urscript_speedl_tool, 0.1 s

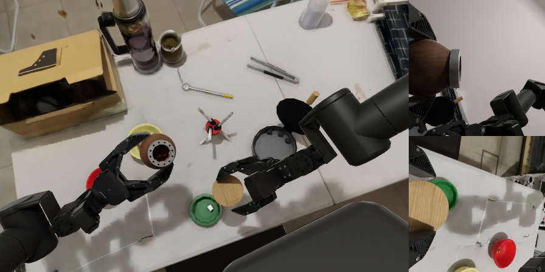R 54 714 85, -62 76 -21, -44 -11 89, 79. L -94 588 165, 79 -14 59, 58 45 -68, 80. Camera 862, 0 95 31, 100 0 0

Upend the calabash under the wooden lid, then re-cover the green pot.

speedl(in_tool([-0.025, -0.029, 0.034, 0.06, -0.02, 0.14]), a=5) # right
rq_move(166) # right
speedl(in_tool([0.000, 0.000, 0.000, 0.00, 0.00, 0.00]), a=5) # left
rq_move(164) # left
